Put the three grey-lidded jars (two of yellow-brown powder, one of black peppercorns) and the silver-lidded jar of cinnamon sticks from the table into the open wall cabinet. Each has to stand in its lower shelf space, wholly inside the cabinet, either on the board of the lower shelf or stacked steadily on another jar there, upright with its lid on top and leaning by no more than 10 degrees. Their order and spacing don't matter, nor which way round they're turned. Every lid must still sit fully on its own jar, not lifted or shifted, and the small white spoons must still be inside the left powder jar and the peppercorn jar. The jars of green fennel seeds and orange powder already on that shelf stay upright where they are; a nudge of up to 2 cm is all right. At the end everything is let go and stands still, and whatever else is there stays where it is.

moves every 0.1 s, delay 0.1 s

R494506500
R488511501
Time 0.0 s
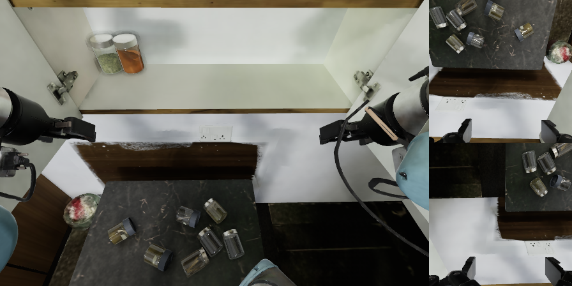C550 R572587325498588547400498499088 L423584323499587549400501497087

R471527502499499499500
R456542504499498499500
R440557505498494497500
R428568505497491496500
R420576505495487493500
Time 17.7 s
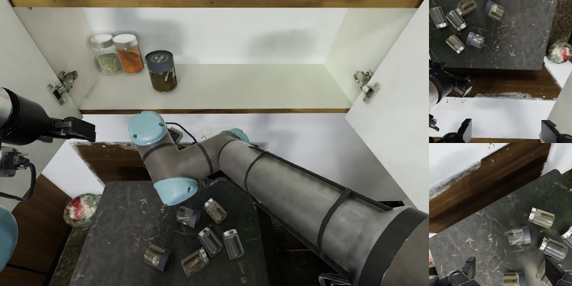C550 R460655339497599516583512446088 L423584323499587549400501497087

R478613467480557501500
R475612461489558501500
R472612455494558500500
R470609449497558500500
R469607444498558500500
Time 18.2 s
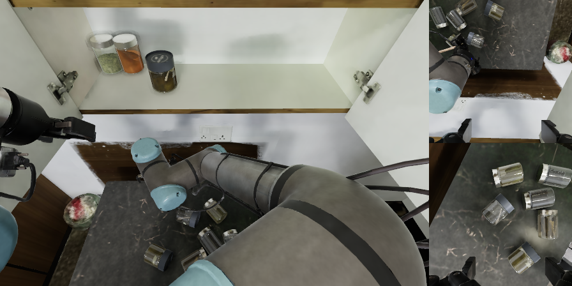C550 R453688328500600501537501407088 L423584323499587549400501497087

R467603439499555500500
R466600436499553500500
R466600435500546500500
R466600435500540500500
R471600443500530500500
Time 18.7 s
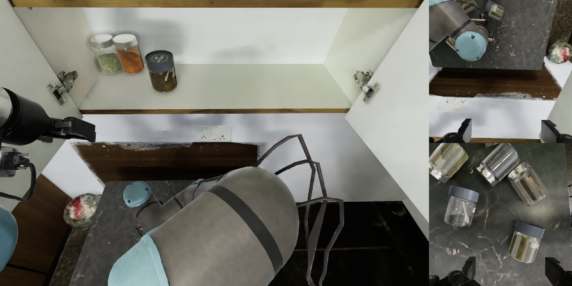C550 R442719310500600500483500401088 L423584323499587549400501497087

R476599452500522500500
R484583466500514500500
R490568478500508500500
R495546487500505500500
R498528493
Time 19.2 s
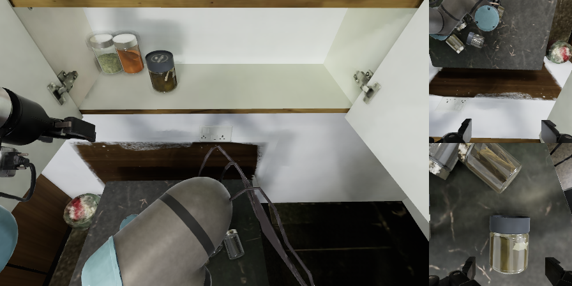C550 R436744299500600500465500406088 L423584323499587549400501497087

R500516496
R500508498
R500505499
R500503499
R500502500
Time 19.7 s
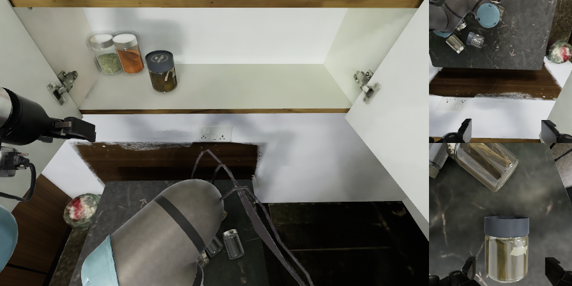C550 R436747298500600500464500407088 L423584323499587549400501497087

hold
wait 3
R500508501
R500516501
R499532501
R499545502
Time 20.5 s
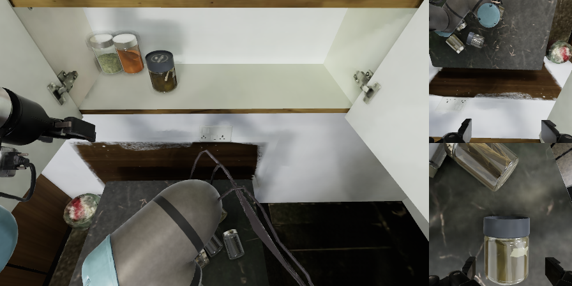C550 R436750298500600500464500407088 L423584323499587549400501497087

R499551502
R499552501
R500546501
R500540500
R500534500
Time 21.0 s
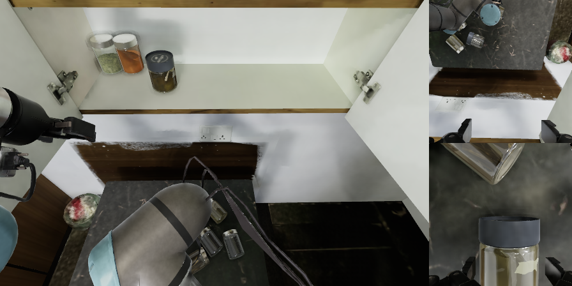C550 R436765298500600500464500407088 L423584323499587549400501497087

R500530500
R500521500
R500514500
R500507500499500500472
R500503500499500500472
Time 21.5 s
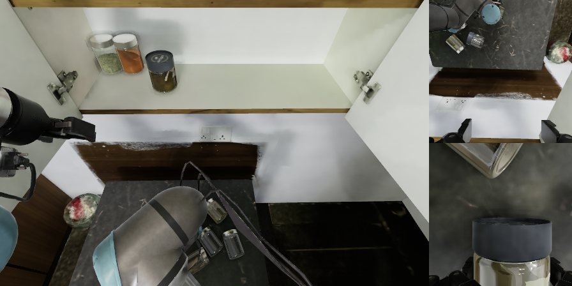C550 R436772298500600500464500407088 L423584323499587549400501497087

R500501500499500500472
hold
R501494500500500499475
R501489500500500499475
R501472500500500499475
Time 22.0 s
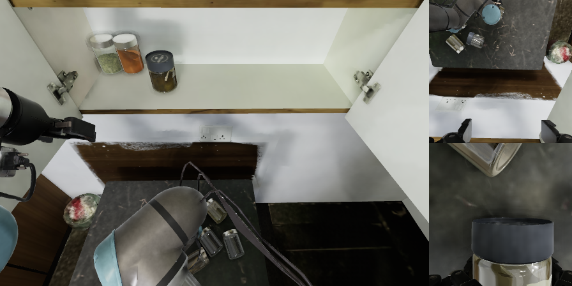C550 R436772298500600499464499407086 L423584323499587549400501497087

R500454501
R500434501
R500419500
R500424500
R500434500
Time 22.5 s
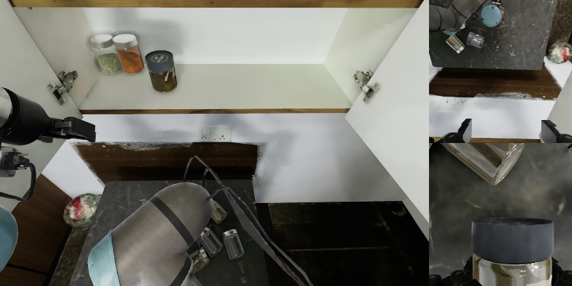C550 R436756299501600499464499407086 L423584323499587549400501497087

R501454500
R501471499
R501483499
R500491500
R500494500
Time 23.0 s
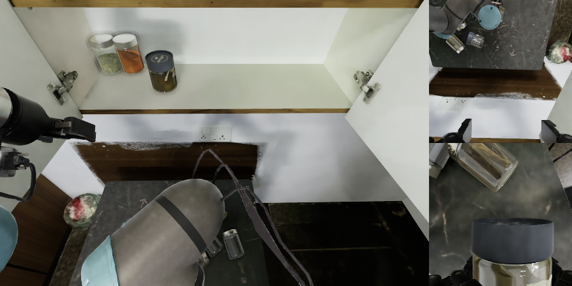C550 R436746298501600499464499407086 L423584323499587549400501497087

R500496500
R500497500
R500498500
hold
hold
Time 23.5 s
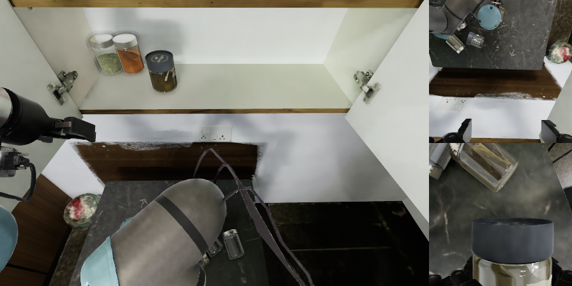C550 R436745299501600500464500407086 L423584323499587549400501497087

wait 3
R501493500
R502484501
R511463507500498500490
R521445513500497500490
R539433524500492500490
R555426533500488500490
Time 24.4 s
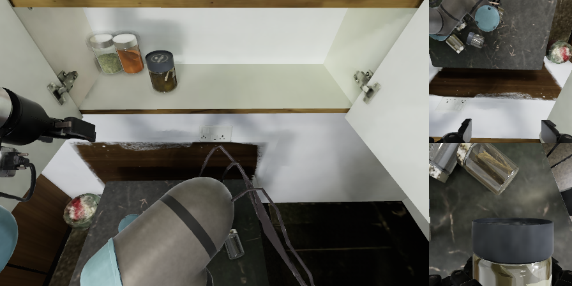C550 R439735300501600500465500406086 L423584323499587549400501497087

R569426541500480500490
R578428546500475500490
R583431549500467500490
R586432550500461501490
R587432550500457501490
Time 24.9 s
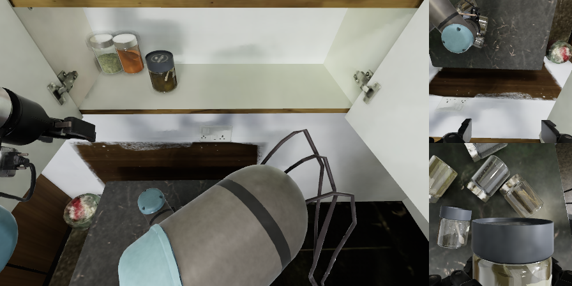C550 R460713314501600500490500401086 L423584323499587549400501497087

R587431550500454500490
R584427547500452500490
R582424545500451500490
R578418542500451500490
R575413539499451500490
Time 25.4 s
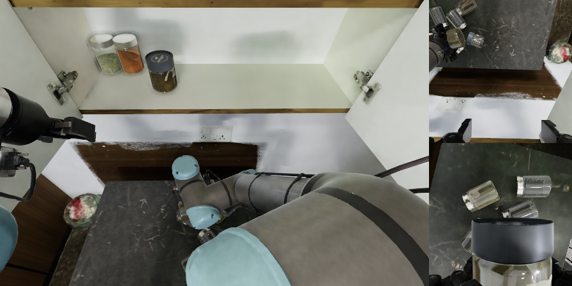C550 R485691328500600500538500408086 L423584323499587549400501497087

R569406536500451500490
R565402532500451500490
R559396527504450500490
R553393523508450500490
R547389519519451499490
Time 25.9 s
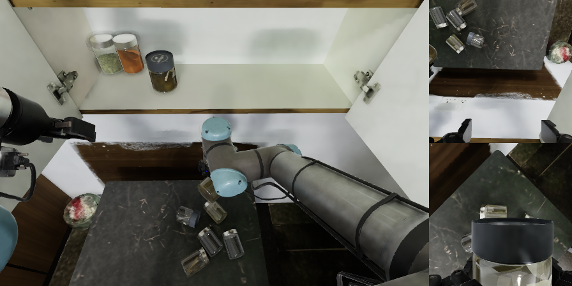C550 R505663339500600501579501439086 L423584323499587549400501497087

R541387516528451499490
R534385512539453497490
R529386509547455496490
R525384508553460493490
R523382508557465492490
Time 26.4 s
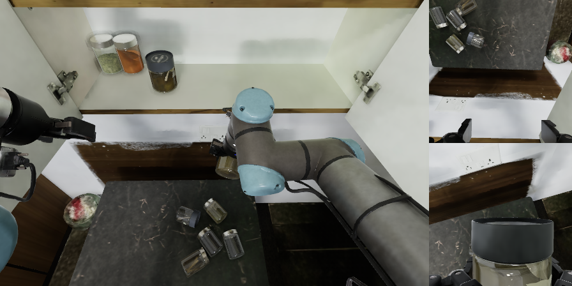C550 R516628343493593535598512487086 L423584323499587549400501497087

R520381514560473491490
R518380520561479492490
R514386537562487495490
R510392551561492499490
R502416572558496502490
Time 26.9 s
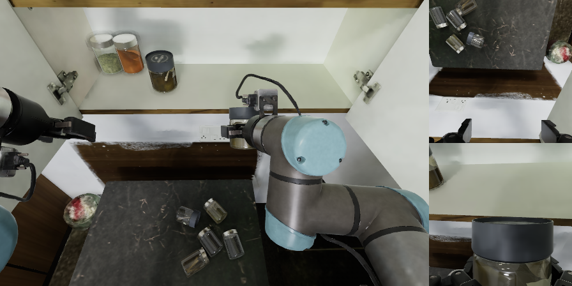C550 R521593351484555582599504516085 L423584323499587549400501497087

R495439588555498505490
R488467600545499506490
R483488610537499506490
R478502617527499505490
R476513619518499503490
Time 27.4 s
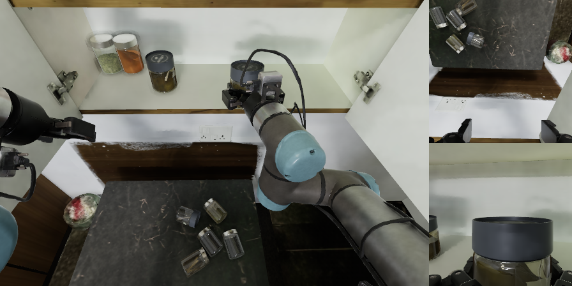C550 R519578379481511598598500519085 L423584323499587549400501497087

R478521606510500502490
R481525592505500501490
R486526567
R491525545
R494522526
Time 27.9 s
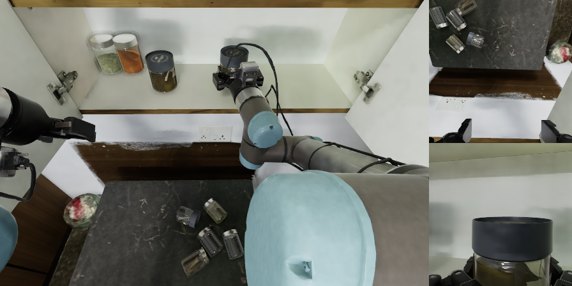C550 R513585407481503598598500519085 L423584323499587549400501497087

R497519514
R499513507
R500509504
R500505502
R500504502
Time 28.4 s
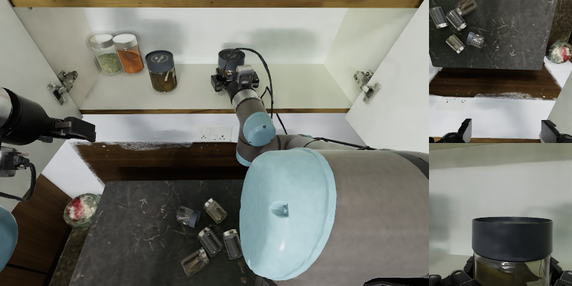C550 R512588410481502598598500519085 L423584323499587549400501497087

R500503501
R500503501
R500503501
R500503501
R500503501
R500503501
R500503501
R500503501
R500503501
R500502501499500500514
R500501500
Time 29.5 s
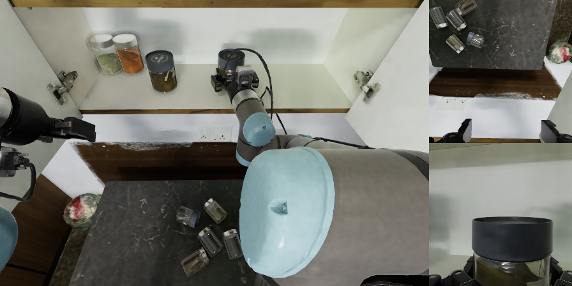C550 R512589410481502598598500519085 L423584323499587549400501497087

hold
hold
hold
hold
hold
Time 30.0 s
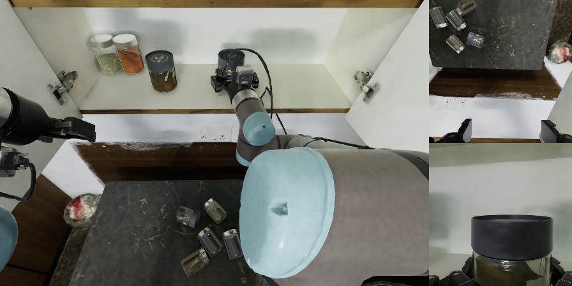C550 R512589410481503598598500519088 L423584323499587549400501497087

R500498499
R500498500
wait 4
R501499496
R502499491
R505498477
R507498465
R512495441
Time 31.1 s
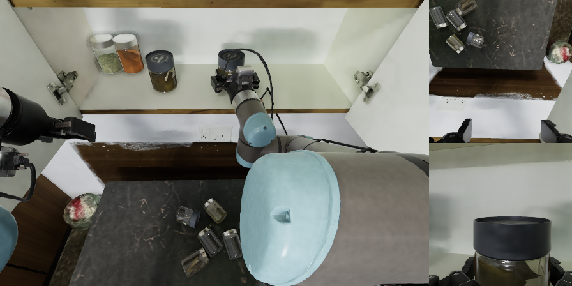C550 R513588407481503598598500519088 L423584323499587549400501497087

R516493422
R519492404496500499500
R521492393492500498500
R520501387481500496500
R517511384472500494500
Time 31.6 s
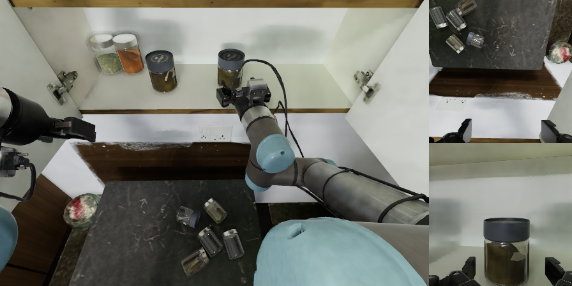C550 R518585381481507598598500519088 L423584323499587549400501497087

R508536391460501495500
R500559399451502497500
R490583417444506502500
R482600431439510506500
R475609447437518511500
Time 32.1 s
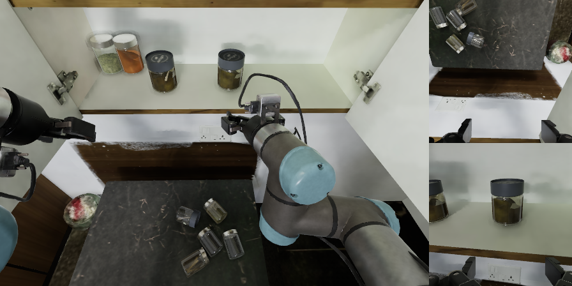C550 R519599353483550585599506515088 L423584323499587549400501497087

R472609461438524514500
R471607473440532513500
R470604482442537512500
R468604487445543509500
R467604491447546506500
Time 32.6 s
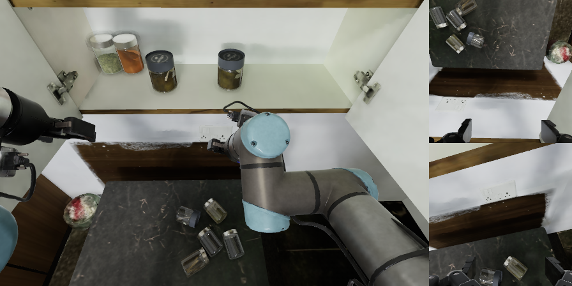C550 R510632344491590542595520477088 L423584323499587549400501497087

R464607493455550503500
R462609495462552501500
R460611497473554501500
R458613499483555501500
R456614500490556500500
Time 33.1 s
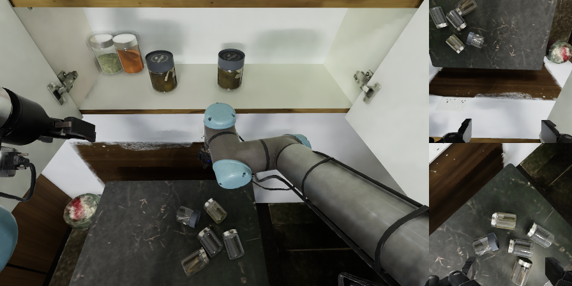C550 R499664343499600504568503426088 L423584323499587549400501497087

R454613502495556500500
R453613502498556500500
R452613502499556500500
R451613502499554500500
R450612503500551500500
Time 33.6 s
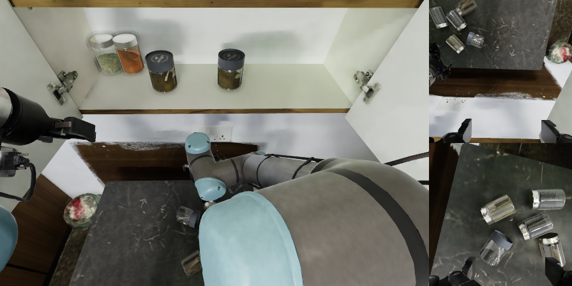C550 R485697344500600500515500401088 L423584323499587549400501497087

R450612504500544500500
R451613505500538500500
R458610504500529500500
R465607503500521500500
R476588501500513500500
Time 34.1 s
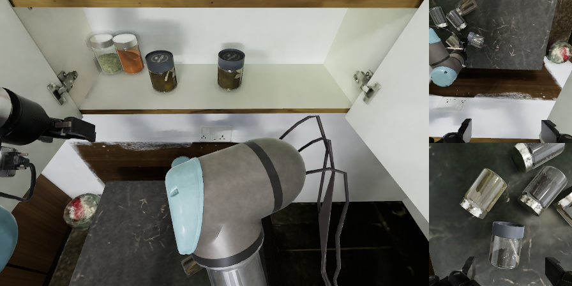C550 R471730346500600500474500403088 L423584323499587549400501497087

R485571500500508500500
R492547499500504500500
R496529499
R499516499
R500508499
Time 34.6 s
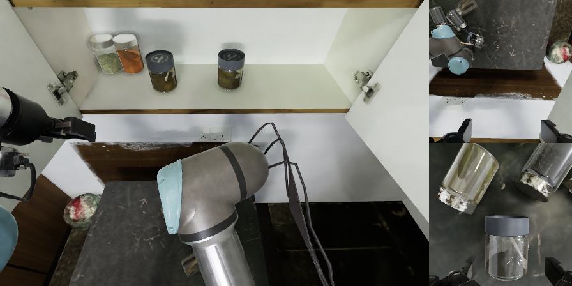C550 R467747346500600500468500405088 L423584323499587549400501497087

R500504499
R500502499
hold
hold
hold
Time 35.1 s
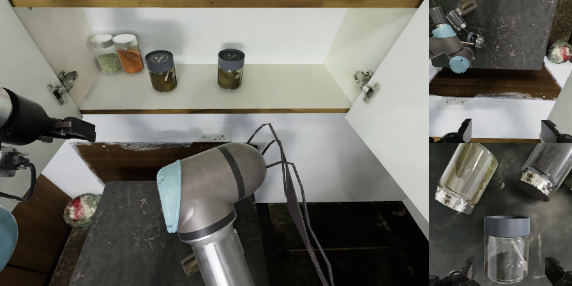C550 R467748346500600500468500405088 L423584323499587549400501497087

hold
R500507501
R500516501
R499532501499501500500
R499545502
R499550501
R500551501
R500545501
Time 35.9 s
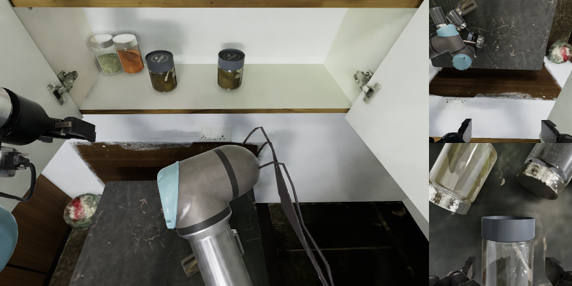C550 R467759346500600500467500405088 L423584323499587549400501497087

R500540500
R500533500
R500529500
R500521500
R500514500
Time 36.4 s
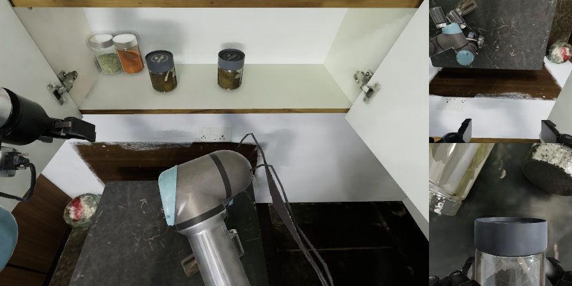C550 R467770346500600499467500405088 L423584323499587549400501497087

R500508501500501500472
R500504501500501500472
R500501501500501500472
hold
R501491499500500500475
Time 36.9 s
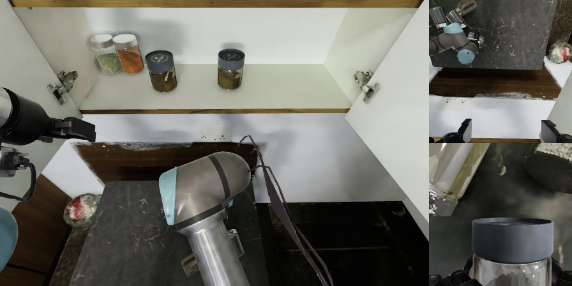C550 R467772346500600500467500406085 L423584323499587549400501497087

R501486499500500500475
R501469499500500500475
R501452500
R501433500
R501418500
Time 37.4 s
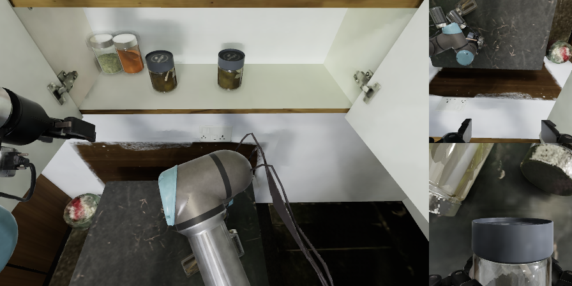C550 R467765346500600499467500406085 L423584323499587549400501497087

R501424500
R501434500
R501454500
R501471499
R501483499
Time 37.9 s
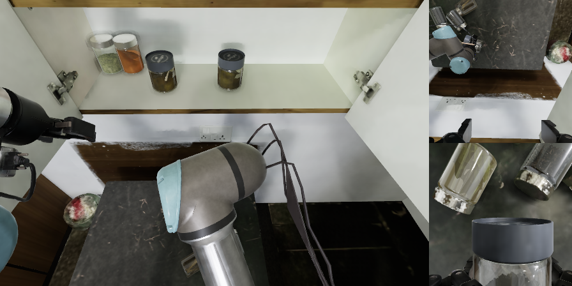C550 R467746346500600499467500406085 L423584323499587549400501497087

R501490499
R501493500
R500495500
R500496500
R500498500
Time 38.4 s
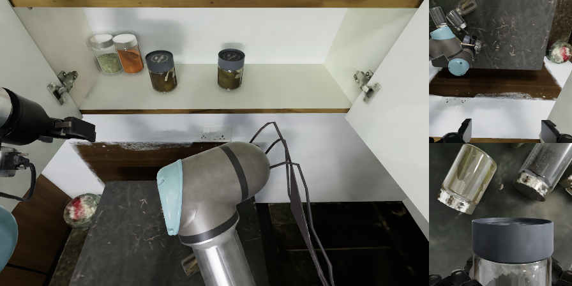C550 R467744346500600499467500406085 L423584323499587549400501497087

hold
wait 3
R500493500
R501485500
R503462499500498500490
R505442498500496500490
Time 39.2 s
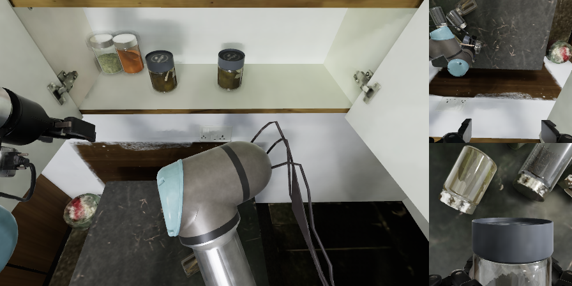C550 R467741346500600499467500406085 L423584323499587549400501497087

R509420496500489500490
R513404494500482500490
R516394492500472500490
R519389491500464500490
R519386490500457500490
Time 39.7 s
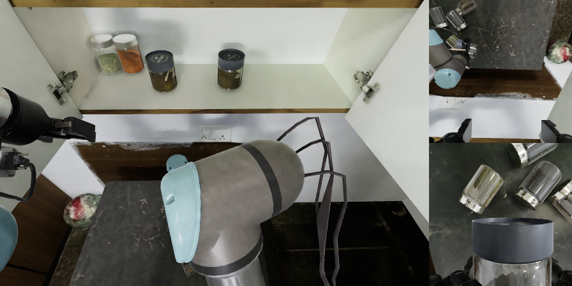C550 R470715345500600500484500401085 L423584323499587549400501497087

R519385491500453500490
R517384491501450500490
R516383492501448500490
R513382494507447497490
R511381496514447495490
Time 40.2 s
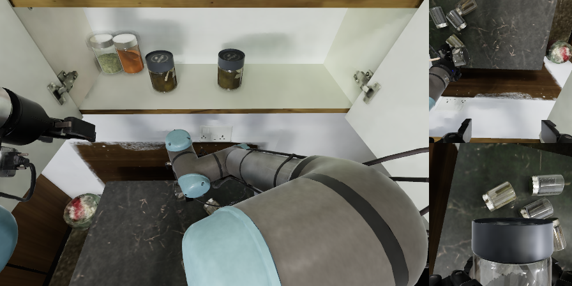C550 R475680343500600500534500406085 L423584323499587549400501497087

R510383498524448489490
R507385499532449486490
R506389499538452480490
R504391500542454477490
R503390501545458472490
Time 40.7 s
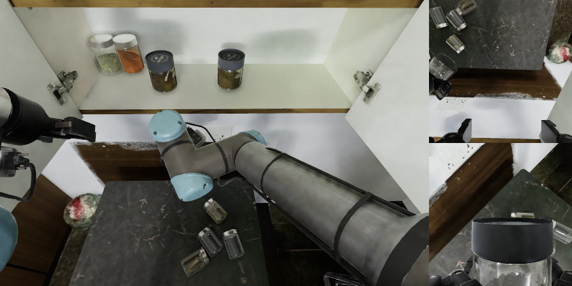C550 R478645343506595531578515440085 L423584323499587549400501497087

R502388501547461469490
R502384503549468468490
R502381505551475468490
R503380513553484472490
R504380519555491477490
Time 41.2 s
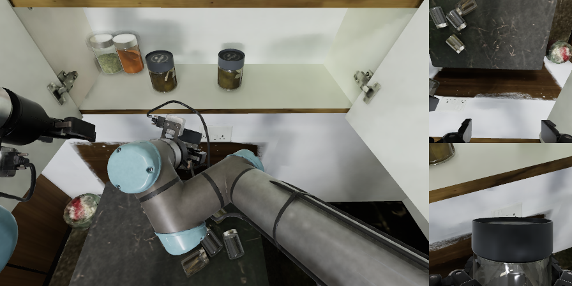C550 R478611345512563577598507479085 L423584323499587549400501497087

R508390536553496483490
R511400551550499487490
R515427571541501491490
R518451588534501494490
R520478599523501496490
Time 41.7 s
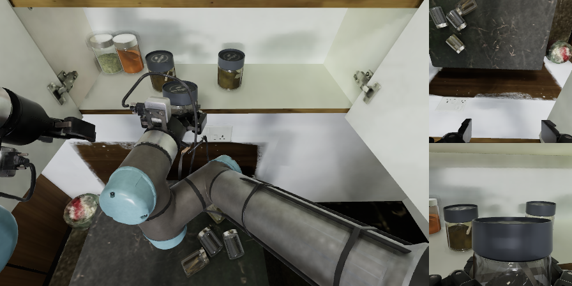C550 R480581361514515598599501485085 L423584323499587549400501497087

R520497606514501497490
R518511598508501498490
R516520588504500499490
R511523564
R508524544
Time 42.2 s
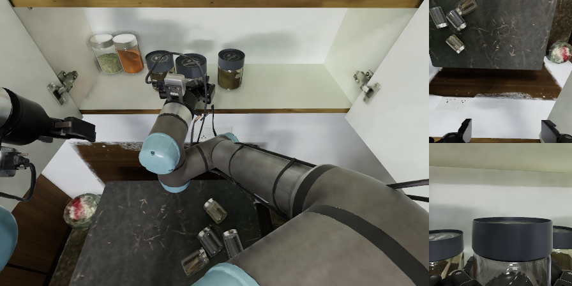C550 R485582389515503599599500485085 L423584323499587549400501497087

R504522526
R502520514
R501514507
R500509504
R500505502
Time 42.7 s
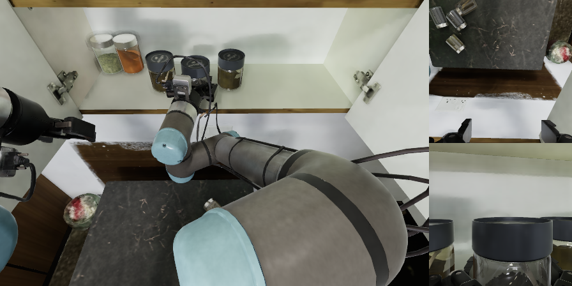C550 R486588395515502599599500485085 L423584323499587549400501497087

R500503501
R500502501
R500502501
R499502501
hold
hold
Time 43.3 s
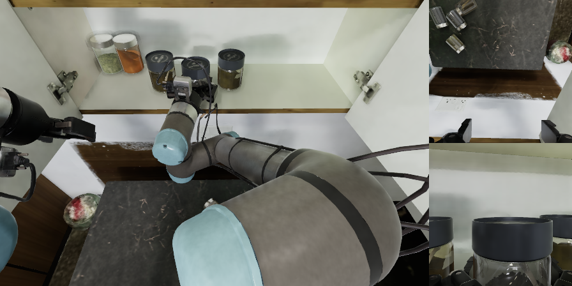C550 R486588396515502599599500485085 L423584323499587549400501497087

hold
hold
R500499499500500500514
R500498499
R500498499
